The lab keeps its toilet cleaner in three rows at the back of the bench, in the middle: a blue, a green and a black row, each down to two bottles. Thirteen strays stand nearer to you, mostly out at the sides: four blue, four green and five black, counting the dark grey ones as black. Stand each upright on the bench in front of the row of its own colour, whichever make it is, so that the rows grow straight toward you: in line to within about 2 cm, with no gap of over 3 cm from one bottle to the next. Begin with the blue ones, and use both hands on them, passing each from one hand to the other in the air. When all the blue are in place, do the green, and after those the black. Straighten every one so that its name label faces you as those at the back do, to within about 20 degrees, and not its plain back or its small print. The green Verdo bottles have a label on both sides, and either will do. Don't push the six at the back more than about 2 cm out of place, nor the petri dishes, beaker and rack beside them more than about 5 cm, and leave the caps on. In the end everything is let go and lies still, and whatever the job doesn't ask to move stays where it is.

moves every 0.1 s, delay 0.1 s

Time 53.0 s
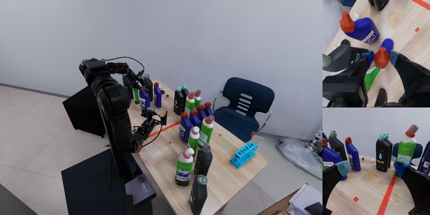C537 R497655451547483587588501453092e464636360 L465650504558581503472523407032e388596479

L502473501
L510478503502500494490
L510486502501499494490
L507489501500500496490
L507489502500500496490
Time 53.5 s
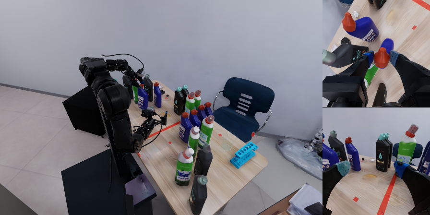C537 R497655451547483587588501453092e464636360 L465646503557582503471523407032e387593480

L507489502501500496490
L506491503501499496490
L504494501
L502497500
hold
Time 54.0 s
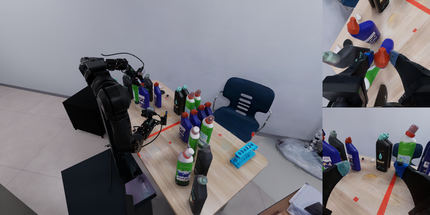C537 R497655451547483587588501453092e464636360 L466644504560580503473524407032e387593480

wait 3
L503491497
L506483494
L515482484500499499490
L523487476
L523493473
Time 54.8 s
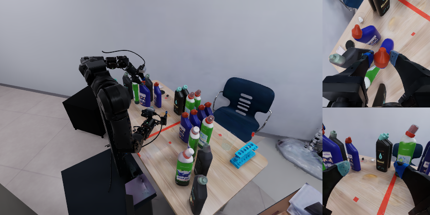C537 R497655451547483587588501453092e464636360 L471638500559580507476526407032e389595480

L524495470498501499490
L523497471
L523497471500500500490
L525497469
L526497468500501499490
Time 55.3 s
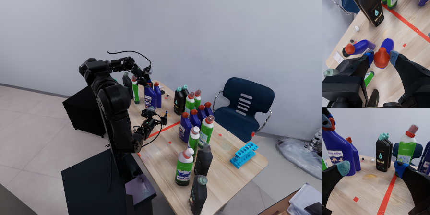C537 R497655451547483587588501453092e464636360 L482636487560580505477523406032e399604481

L525497469
L525498469
L525499470501501500490
L523499472
L516499480
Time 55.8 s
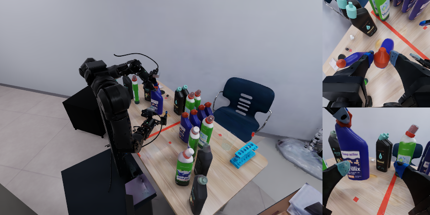C537 R497655451547483587588501453092e464636360 L494635473559580506478523405032e412611480

L512500485
L511502488e514497501
L511502487e513495502
L510501488
L509500491
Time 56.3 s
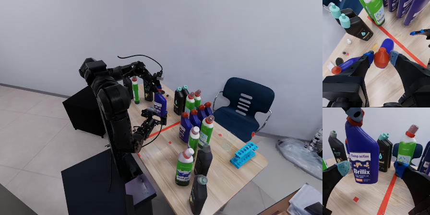C537 R497655451547483587588501453092e464636360 L499635467559580505477523405032e420611479

L507501493
L506501493
L506501493e507494503
L506501493e507492503
L506500495502500499490
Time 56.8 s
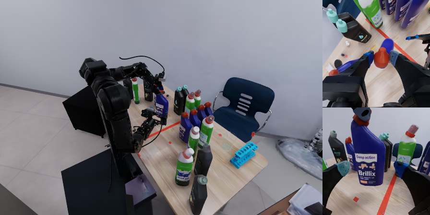C537 R497655451547483587588501453092e464636360 L501635463559580505477522405032e423611479

L504500499
L502500499
hold
hold
hold
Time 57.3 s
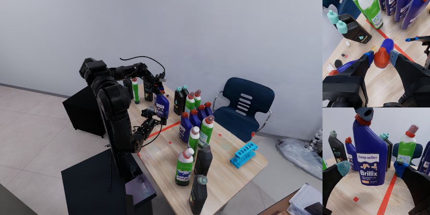C537 R497655451547483587588501453092e464636360 L502635463559580507478524405032e424610479

hold
hold
hold
hold
R503499512501499500500
R506498520502498500500
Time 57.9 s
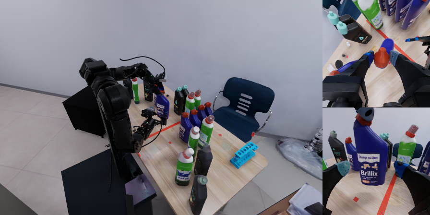C537 R498655452546483587588501453092e464636362 L502635463560580507478524405032e424610479

R506497519
R507499514
R506500513
R506498512
R506498510
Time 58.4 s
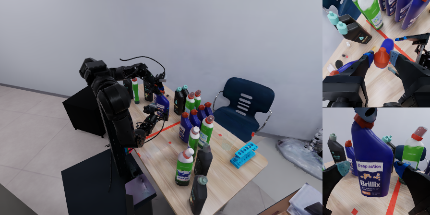C537 R500652460545480587589502455092e466636368 L502635463560580507478524405032e424610479

R505500508
R504500508
R504500507e509498507
R504499507e509498507
R502499507
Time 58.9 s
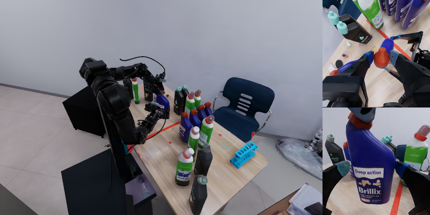C537 R502652464545481587589503454092e469636372 L502635463559580507478524406032e424610479

R502500504500499499460
R501501502500499500460
R499501501500499500460
R499501501500499500460
R499501501500499500460
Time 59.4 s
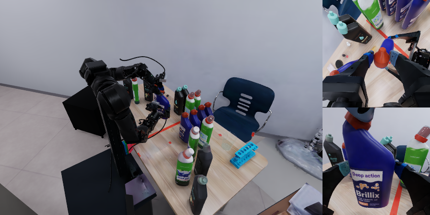C537 R503652464545481587589502455087e470635373 L502635463559580507478525406032e424610479

hold
hold
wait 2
L500500500499500500530
L500500500499500500530
L499501501500500501525
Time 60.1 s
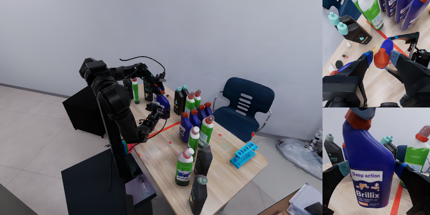C537 R502656464544486589590502456087e470635373 L504632463563577507479525405055e424610479

R502488500504501498490 L494509501500500505506
R503487502504501498490 L495508501500500504500
R503491501503501498490 L497506500
R503494501 L498505500
R501497501 L490492499
